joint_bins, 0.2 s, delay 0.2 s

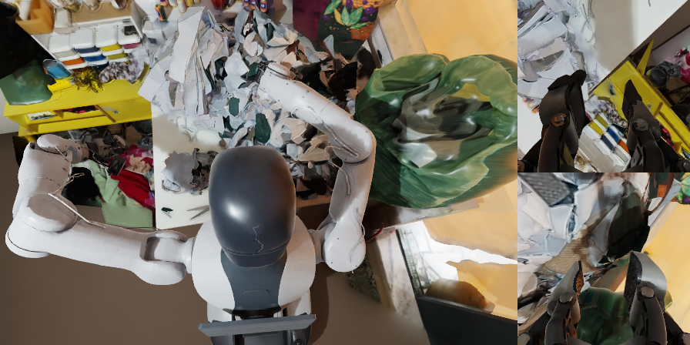R joints 36 -77 -32 -66 -10 -4 76, 630 -194 298, 54 -39 -75, 62 -41 67, 43. L joints 102 43 -65 -82 84 11 58, 419 479 250, 39 -47 -79, -51 61 -61, 33. Camera -16 -18 1176, 30 -2 -95, -7 -100 -1

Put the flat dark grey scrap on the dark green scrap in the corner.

128 127 127 129 127 126 127 75 128 128 128 128 128 128 128 72
